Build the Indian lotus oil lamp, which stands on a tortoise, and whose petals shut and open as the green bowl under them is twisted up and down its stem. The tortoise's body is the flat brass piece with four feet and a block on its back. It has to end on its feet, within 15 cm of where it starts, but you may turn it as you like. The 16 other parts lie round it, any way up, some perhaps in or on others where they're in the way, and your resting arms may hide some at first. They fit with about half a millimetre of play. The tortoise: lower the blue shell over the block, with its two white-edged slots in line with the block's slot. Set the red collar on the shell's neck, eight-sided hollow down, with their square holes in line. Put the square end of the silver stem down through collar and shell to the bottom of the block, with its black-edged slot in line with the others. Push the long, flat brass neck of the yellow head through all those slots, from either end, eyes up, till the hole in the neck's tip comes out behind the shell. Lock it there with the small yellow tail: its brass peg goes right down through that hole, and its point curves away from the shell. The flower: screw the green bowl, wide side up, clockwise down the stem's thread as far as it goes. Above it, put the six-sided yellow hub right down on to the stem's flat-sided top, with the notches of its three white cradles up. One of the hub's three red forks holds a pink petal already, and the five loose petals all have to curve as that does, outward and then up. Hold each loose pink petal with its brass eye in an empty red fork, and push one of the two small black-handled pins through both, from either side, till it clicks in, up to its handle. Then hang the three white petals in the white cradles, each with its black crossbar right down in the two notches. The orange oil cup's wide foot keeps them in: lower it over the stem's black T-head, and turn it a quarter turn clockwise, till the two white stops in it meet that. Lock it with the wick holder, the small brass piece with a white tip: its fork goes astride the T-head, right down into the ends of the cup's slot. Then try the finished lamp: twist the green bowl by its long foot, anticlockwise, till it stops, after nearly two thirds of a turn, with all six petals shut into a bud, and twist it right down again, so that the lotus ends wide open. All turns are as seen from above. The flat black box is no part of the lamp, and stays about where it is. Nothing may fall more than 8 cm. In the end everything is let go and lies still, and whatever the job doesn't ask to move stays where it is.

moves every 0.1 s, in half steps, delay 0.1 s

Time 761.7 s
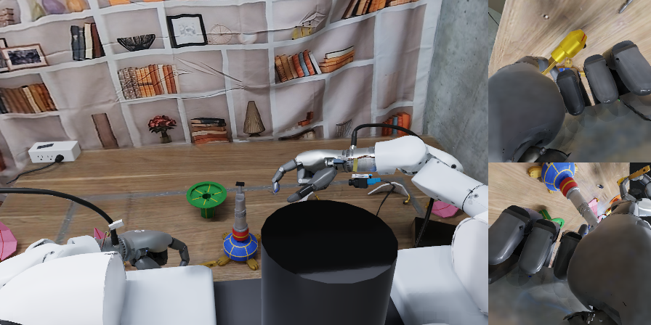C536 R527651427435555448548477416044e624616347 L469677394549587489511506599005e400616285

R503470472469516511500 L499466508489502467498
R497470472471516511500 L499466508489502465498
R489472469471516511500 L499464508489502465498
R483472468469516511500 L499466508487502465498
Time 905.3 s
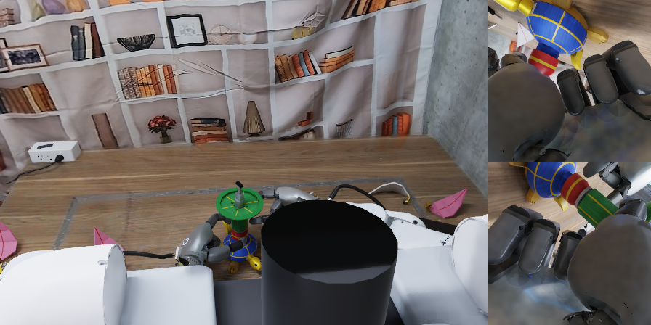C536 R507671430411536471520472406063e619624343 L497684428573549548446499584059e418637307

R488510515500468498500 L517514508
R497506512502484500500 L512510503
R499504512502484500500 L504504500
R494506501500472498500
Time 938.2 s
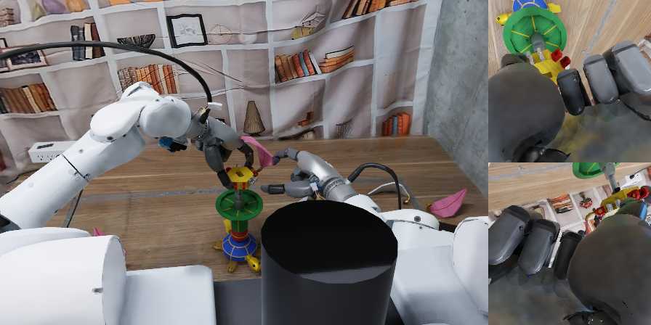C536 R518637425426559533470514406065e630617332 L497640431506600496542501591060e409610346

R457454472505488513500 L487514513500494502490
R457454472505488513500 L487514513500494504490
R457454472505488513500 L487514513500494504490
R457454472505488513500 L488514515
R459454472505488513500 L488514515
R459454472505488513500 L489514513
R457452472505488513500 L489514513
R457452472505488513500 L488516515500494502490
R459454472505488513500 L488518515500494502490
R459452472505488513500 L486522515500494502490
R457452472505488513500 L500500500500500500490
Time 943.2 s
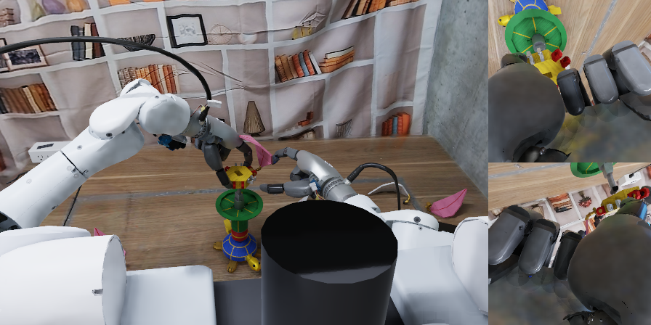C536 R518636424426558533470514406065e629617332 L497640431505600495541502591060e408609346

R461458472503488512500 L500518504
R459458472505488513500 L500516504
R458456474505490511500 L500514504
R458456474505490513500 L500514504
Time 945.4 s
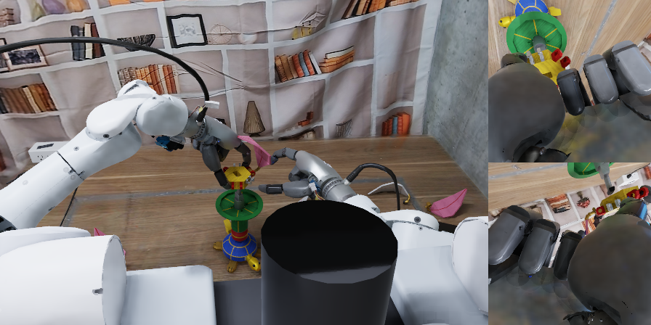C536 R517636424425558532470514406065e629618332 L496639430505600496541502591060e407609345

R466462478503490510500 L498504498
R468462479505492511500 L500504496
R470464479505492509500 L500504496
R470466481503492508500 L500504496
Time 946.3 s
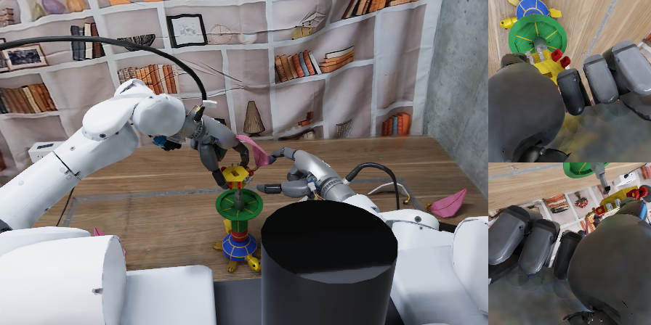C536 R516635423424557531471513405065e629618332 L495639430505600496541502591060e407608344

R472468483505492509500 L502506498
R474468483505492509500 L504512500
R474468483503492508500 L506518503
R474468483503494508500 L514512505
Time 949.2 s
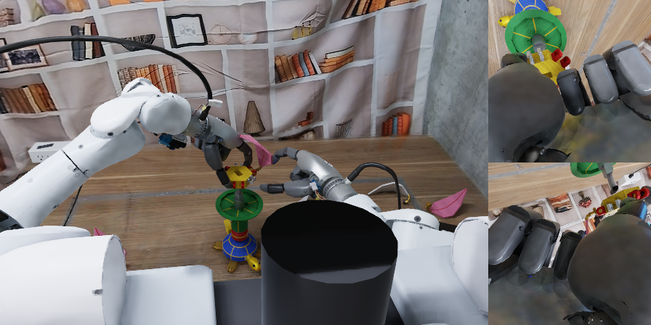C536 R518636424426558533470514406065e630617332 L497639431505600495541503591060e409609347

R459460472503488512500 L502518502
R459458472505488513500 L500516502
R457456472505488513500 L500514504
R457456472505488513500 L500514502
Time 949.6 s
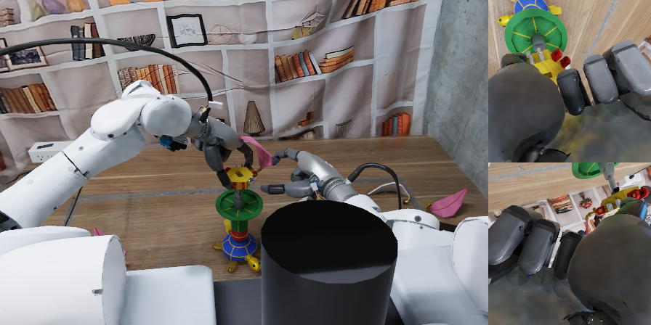C536 R518637424426559532470514406065e630617332 L497640431505600495541502591060e409609346

R458456474505488513500 L500514502
R458456474505488513500 L502514504
R458456474505488513500 L502514504
R458454474505488513500 L502512502
R459454472505490513500 L502514504
R459454472505490513500 L501518506
R458456474505488513500 L501520506
R457454472505488513500 L500522504
R457454472505488513500 L500526504
R457452472505488513500 L500500500500500500490
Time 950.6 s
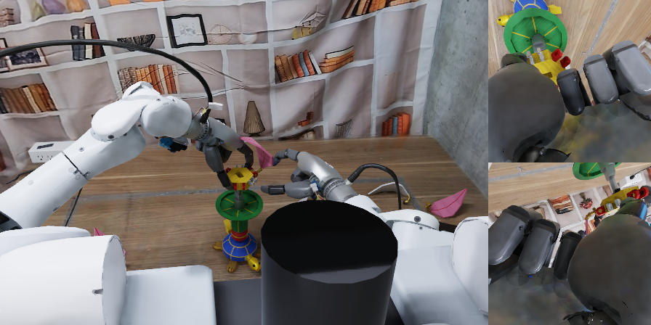C536 R518637425426559533469513406066e630617332 L497641431505600495542502591060e409609346

R457452472505488513500 L500500500
R457452472507488513500 L500502500
R458454474505488513500 L500504500
R458454474505488513500 L500504500
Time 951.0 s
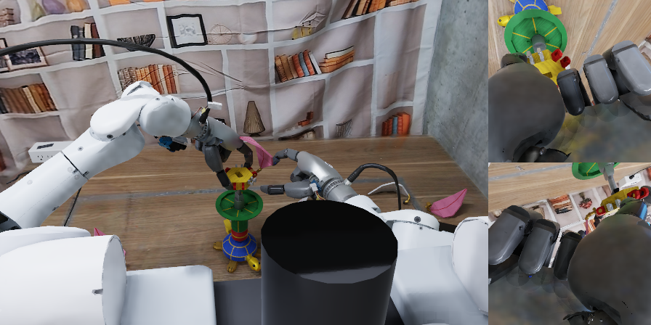C536 R518637424426559532470514406066e630617332 L497640431505600495542502591060e408609346

R460456474505490513500 L500504498
R460456474505490511500 L498504498
R460458474505490511500 L498504496
R462460474505490511500 L500506496
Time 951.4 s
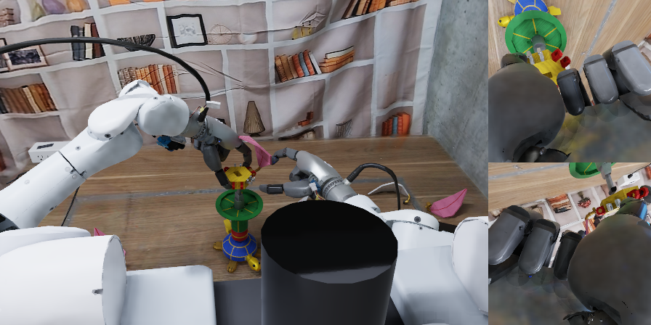C536 R517636424425558532470514406066e629617332 L496640431505600496542502591060e408609346

R464460476503490510500 L500506496
R464460476503490510500 L500506496
R466462478505490511500 L500504498
R468462479505490511500 L500504496
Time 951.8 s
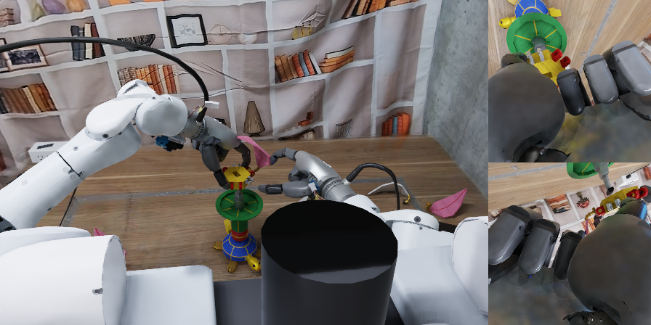C536 R517636423425558532471514405066e629618332 L495639430505600496542502591060e407608345

R468464479503490510500 L498506496
R470464479503492510500 L500508498
R470466481503492508500 L502506498
R470466481505492509500 L504506498
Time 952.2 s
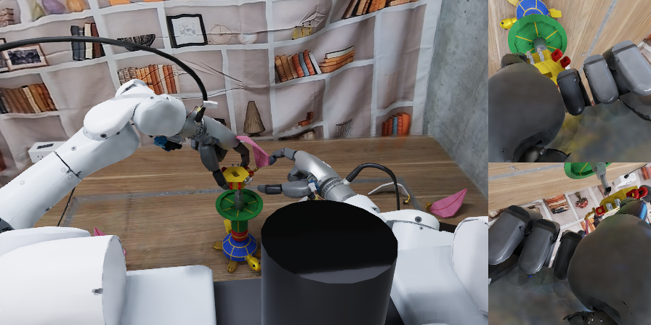C536 R516636423424557531471513405066e630617332 L495639430505600496542502591060e407608345

R472464481505492509500 L504506500
R472466481503492508500 L504508498
R472466481503492508500 L504508498
R470466481503492508500 L508510501
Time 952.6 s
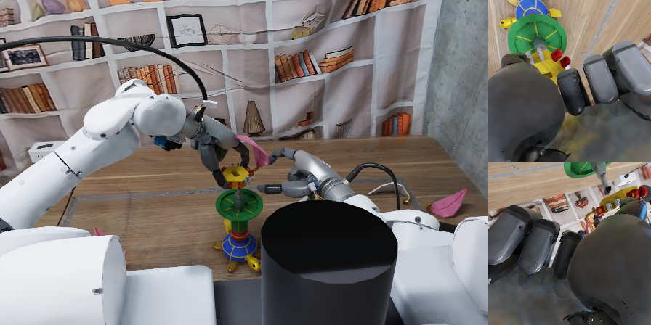C536 R516635423424557531471514405066e630617332 L495639430505600496541502591060e407608345

R470466481503492508500 L512510503
R472466481503492508500 L514506503
R470464479503492510500 L516502506
R468464479505492511500 L514506505
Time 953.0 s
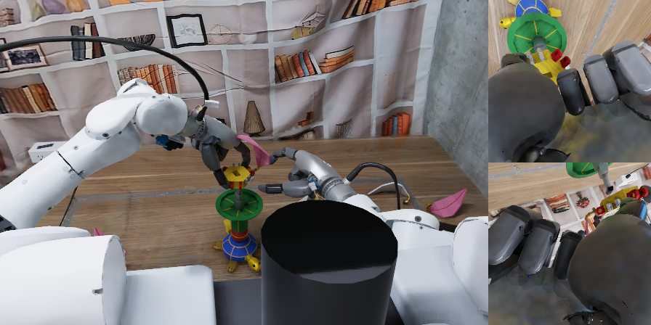C536 R517635424425558532471514405066e630617332 L496639430505600496541502591059e407608345

R466466476503490510500 L510510505
R464468474503490510500 L508518503
R464466476503490510500 L506522503
R462464474503490510500 L504520502
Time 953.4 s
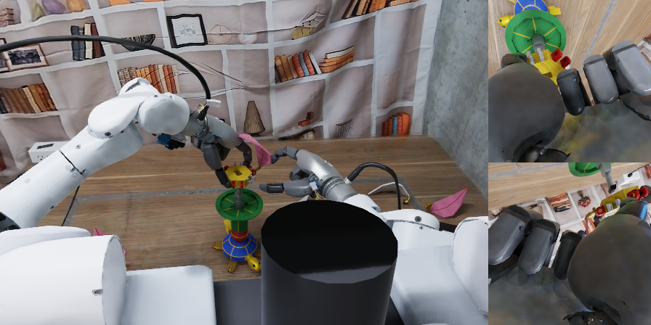C536 R517636424425558533470514406066e630617332 L496639431505600496542502591059e408609346

R460462474503490510500 L504518500
R460462474503488510500 L502514500
R460460474505488511500 L504512500
R462458474505490513500 L504512500
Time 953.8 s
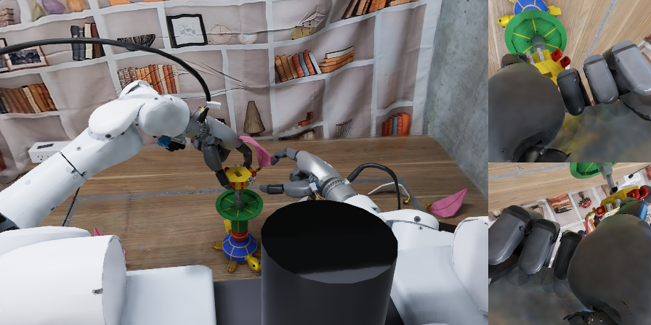C536 R517637424426558532470514406066e629617332 L496640431505600496542502591059e408609346

R460458474505490513500 L504512500
R460458474503488512500 L504512500
R460458474503488512500 L504512502
R460458476505490511500 L504512502
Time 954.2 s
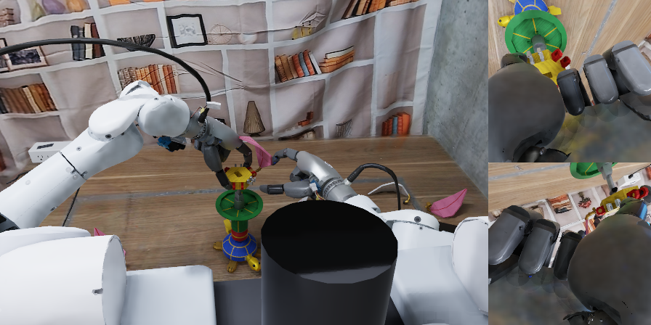C536 R517637424425558532470514406066e630617332 L496640431505600496542502591059e408609346

R460458474505490511500 L504512500
R460458474505490513500 L504512500
R462458474505488513500 L504510500
R460458474505488513500 L504512500
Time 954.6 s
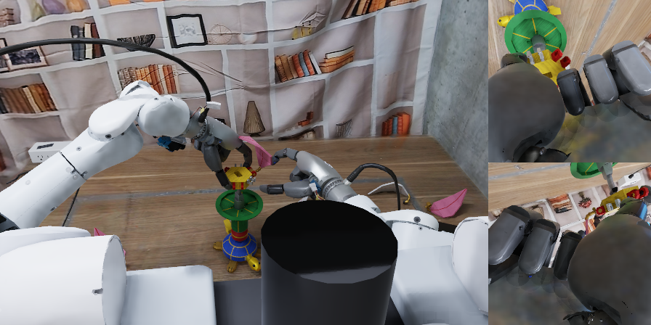C536 R517637424425558533470514406066e629618332 L496640431505600496542502591059e408609346

R460458474503490510500 L502512500
R460458474503490510500 L502512500
R460458474505490513500 L504512500
R460458474505488513500 L504512500
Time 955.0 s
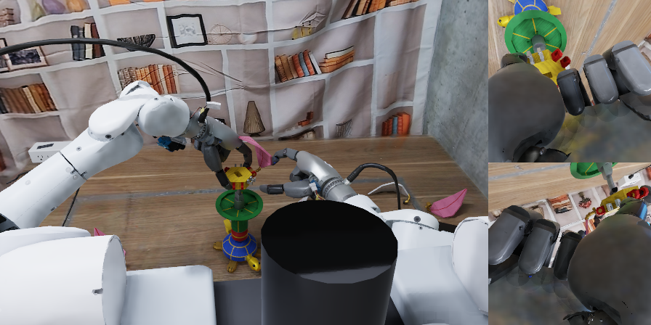C536 R517637424426558532470514406066e629617332 L496640431505600496542502591059e408609346

R460458474505488513500 L504512500
R460458474505488511500 L504512500
R460458474505490511500 L504512500
R460458474503490512500 L504512500
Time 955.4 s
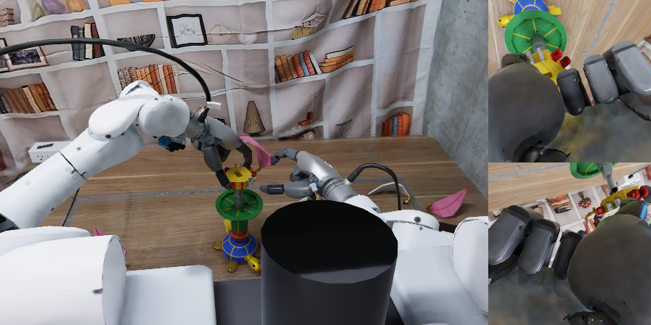C536 R517637424426558533470514406066e630617332 L496640431505600496542502591059e408609346

R460458474503490512500 L504512500
R462458474505488511500 L504512500
R462458474505488511500 L504510500
R460458474505490513500 L504510500
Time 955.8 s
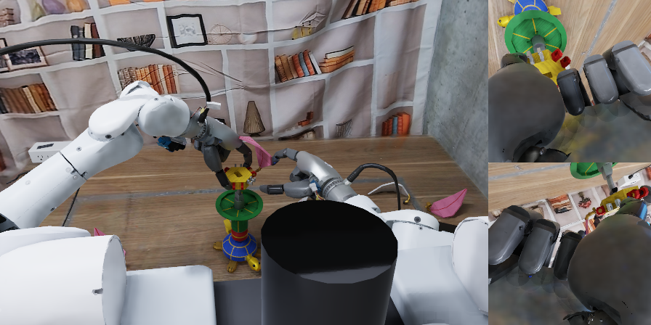C536 R517637424425558532470514406066e630617332 L496640431505600496542502591059e408609346

R460456474505490513500 L504510500
R460458474505490513500 L504510500
R460458476505490511500 L504510500
R460456476503490512500 L504510500
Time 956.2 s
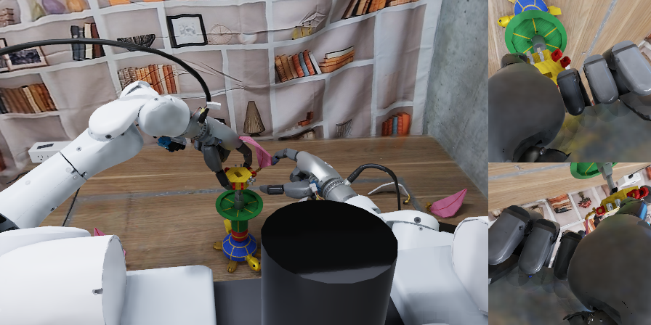C536 R517637424426558533470514406066e630617332 L496640431505600496542502591059e408609346

R460456474503488512500 L504510500
R462456474505488511500 L504510500
R462458474505490511500 L504510500
R460458474505490513500 L504510500
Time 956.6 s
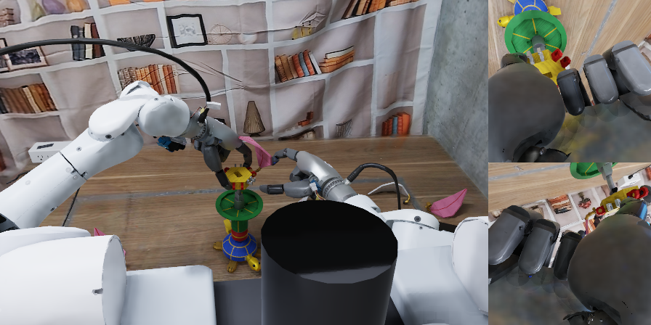C536 R517637424425558532470514406066e630617332 L496640431505600496542502591059e408609346

R460458474505490513500 L504510500
R462458474505490511500 L504510500
R462458474505488511500 L504510500
R460458474505488513500 L508506501498498500490
R460456474505490513500 L510500503
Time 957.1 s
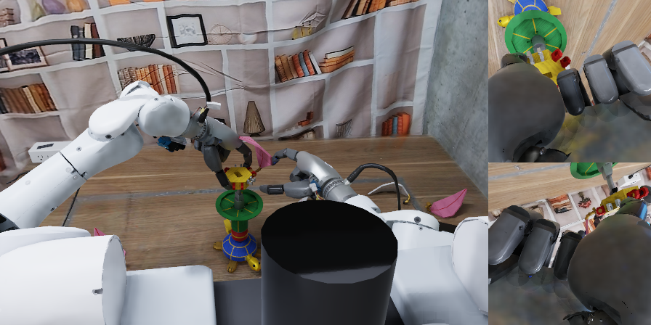C536 R517637424425558532470514406066e630617332 L496640431505600495542502591059e408609346

R460456474503490512500 L508506505
R460458474503490510500 L506514505
R460460474503488510500 L504518502
R459458472505488513500 L504516502
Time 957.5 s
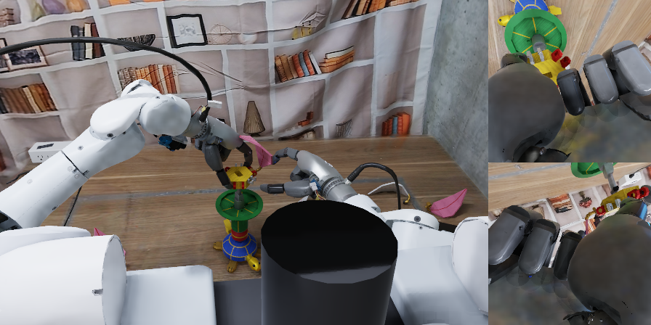C536 R518636424426558533469514406066e629617332 L497640431505600495541502591059e408609346

R459458472505488513500 L502514502
R459458472505488513500 L502514502
R459456472505488513500 L502514502
R459456472505488513500 L502514502
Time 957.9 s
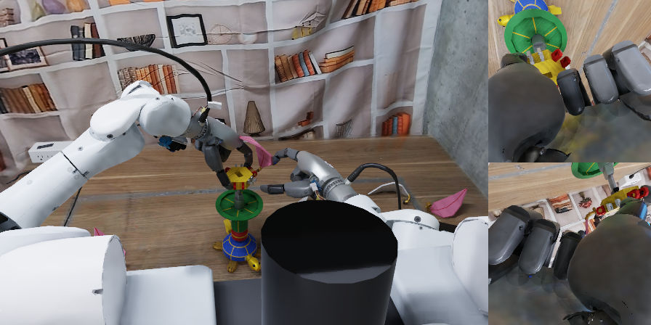C536 R518637424426558533470514406066e630617332 L497640431505600495541502591059e408609346

R458456474505488513500 L502512502
R458456474505488513500 L502512502
R458456474505488513500 L502512502
R459456472505488513500 L502514504500498502490
R459456472505490513500 L502516504
R458456474505490513500 L500500500500500500490
R458454474505488513500 L500500500
R458454474505488513500 L500502500
R460458474503488510500 L500504500
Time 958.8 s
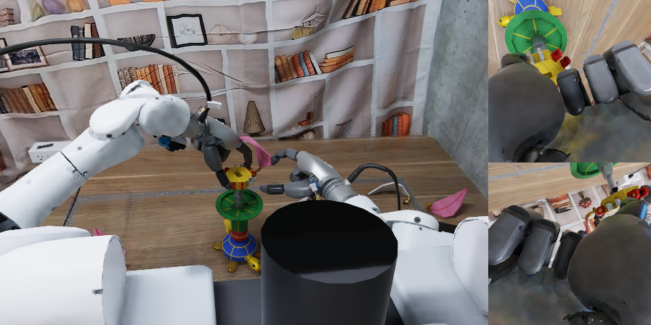C536 R517637424425558533470514406066e630618332 L496640431505600495541502591059e408609346

R460458474503490510500 L500504498
R462458474505490511500 L500502498
R464460474505490511500 L500504496
R464462474503490510500 L500504496
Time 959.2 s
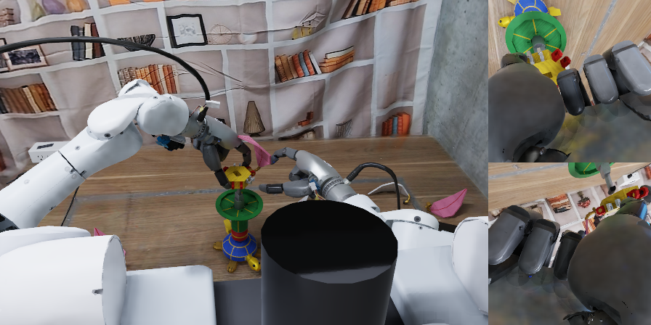C536 R517636424425558532470514406066e629618332 L496639431505600496541502591059e408609346

R466464476503490510500 L500506496
R466464476503490510500 L500504496
R468464479505490511500 L500504496
R468466479505492509500 L500504496
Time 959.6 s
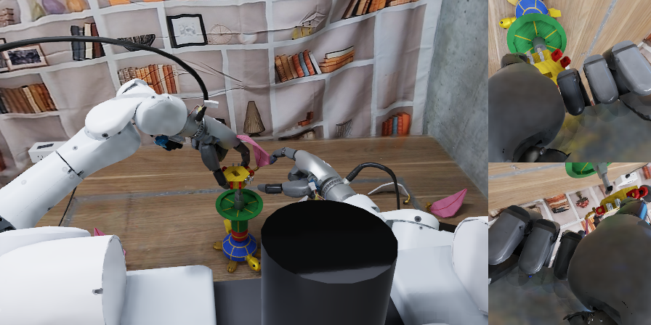C536 R516635423424557532471514405066e629617332 L495639430505600496541502591059e407608345

R470466479503492508500 L500504496
R470468481503492508500 L500506496
R472466481503492508500 L502506498
R474468481503492508500 L502506498
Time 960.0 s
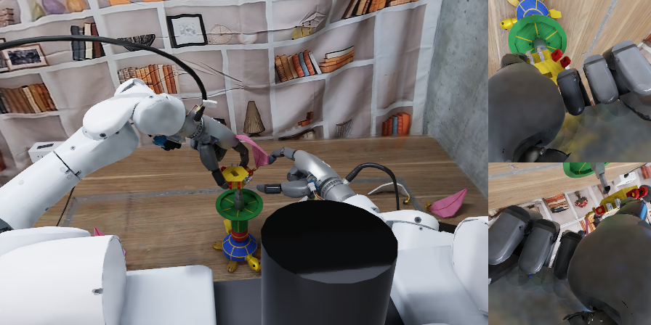C536 R516635423424557531471514405066e629618332 L495639430505600496541502591059e407608344

R474468483503492508500 L502506498
R474468483503492508500 L506508501
R474468483503494508500 L510512503
R474468483503494508500 L516508506
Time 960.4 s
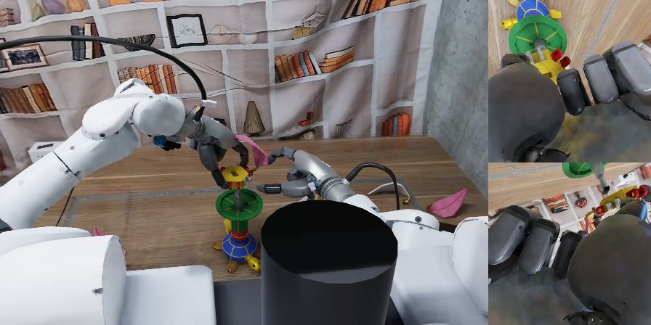C536 R516635423424557531471513405066e630617332 L495639430505600495541502591059e407608345

R472468481503492508500 L517504508
R470466481505490509500 L515504508
R468466479503490508500 L515506508
R464466476503490510500 L512514505
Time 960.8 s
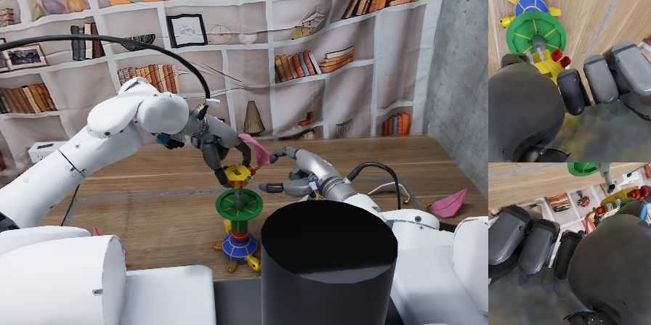C536 R517635424425558533470515406066e630617332 L496639431505600495541502591059e408608346

R462466474503490510500 L508518503
R462466474503490510500 L506520501
R461464472503490512500 L504516500e498496500
R460462474503490512500 L504514500e498494502
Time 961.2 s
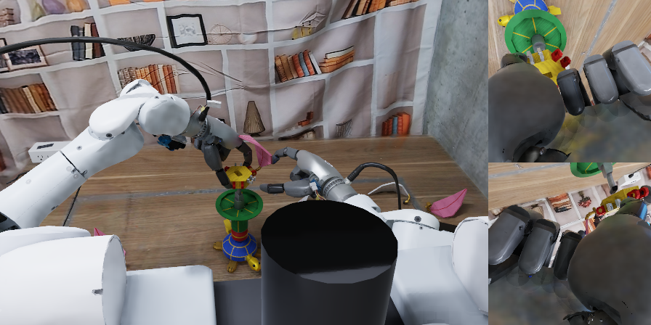C536 R518636424426558533470514406066e630617332 L497640431505600496541502591059e408609346

R460460474503488512500 L504512500
R460460474503488512500 L504510500
R460458474505490511500 L504510500
R460458474505490511500 L504510500
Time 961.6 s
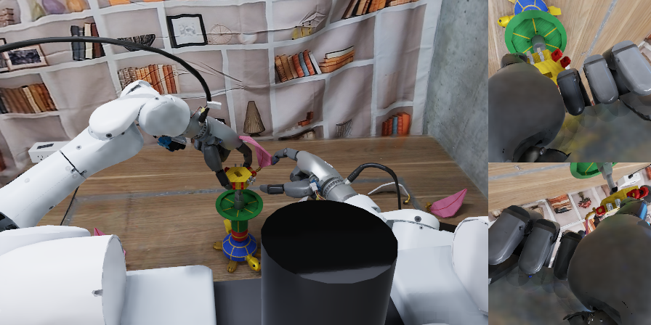C536 R518637424425558532470514406066e630617332 L496640431505600496541502591059e407608346

R460458474505490513500 L504510500
R460458474503488512500 L504510500
R460458474503488512500 L504510500
R460458474505490511500 L504510500
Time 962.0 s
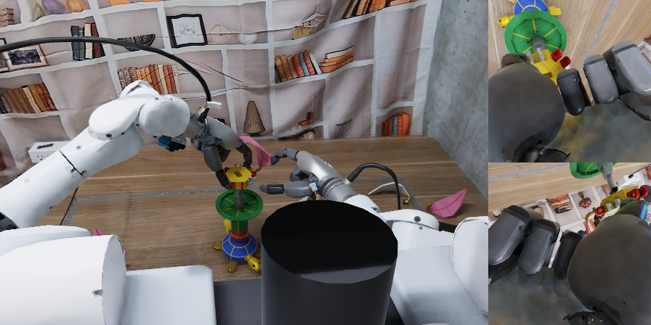C536 R517636424425558532470514406066e629617332 L496640431505600496541502591059e407608346

R460458474505490511500 L504510500
R460458474505488513500 L504510500
R460458474505488513500 L504510500
R460458474503490512500 L504510500
